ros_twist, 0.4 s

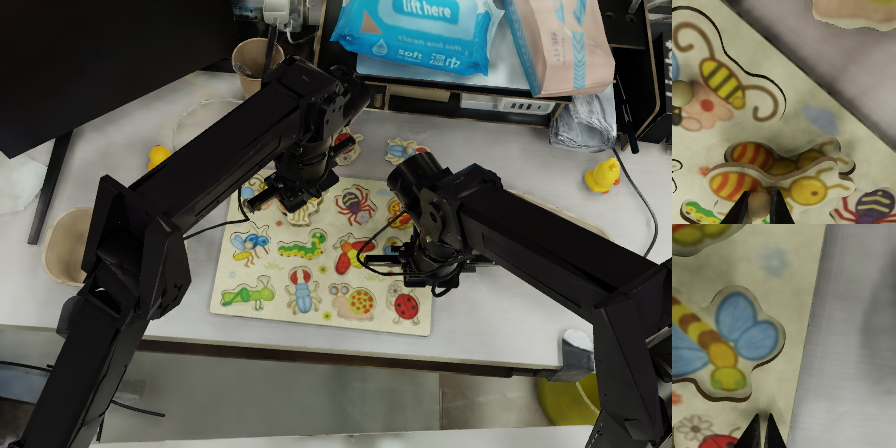R 283 -130 19, 0 1 -100, 3 -100 -1, 0. L 389 43 38, -3 7 -100, 63 -77 -7, 11. Camera -3 -2 850, 40 -1 -91, 3 -100 2

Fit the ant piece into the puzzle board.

right_twist: {linear: {x: -0.002, y: -0.002, z: -0.003}, angular: {x: -0.01, y: 0.02, z: 0.00}}
right_gripper: {position: 0.000}
left_twist: {linear: {x: 0.002, y: -0.003, z: -0.018}, angular: {x: 0.02, y: 0.00, z: 0.02}}
left_gripper: {position: 0.000}
